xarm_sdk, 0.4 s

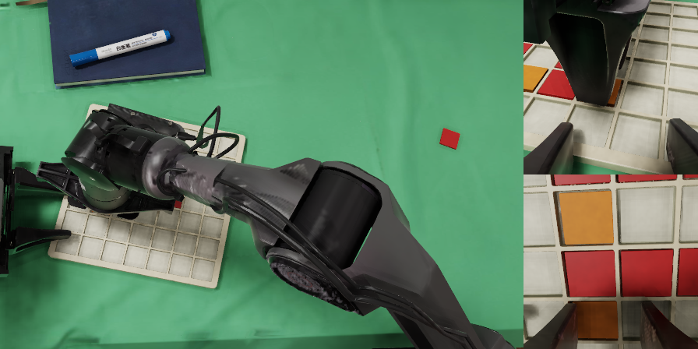R 242 86 18, 4 7 -100, -24 -97 -8, 34. L 229 147 16, 3 -94 -34, -100 -4 2, 50. Camera 2 -6 865, 31 -12 -94, -4 -99 11
right.set_servo_cartesian([242.4, 86.1, 18.0, -175.4, -1.0, -14.2])
right.set_gripper_position(293)
left.set_servo_cartesian([228.5, 147.2, 15.9, 177.3, -69.8, -85.0])
left.set_gripper_position(426)

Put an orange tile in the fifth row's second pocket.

right.set_servo_cartesian([243.7, 68.7, 40.7, -174.7, -1.0, -13.4])
right.set_gripper_position(291)
left.set_servo_cartesian([228.6, 159.7, -11.2, 177.2, -63.3, -85.0])
left.set_gripper_position(429)
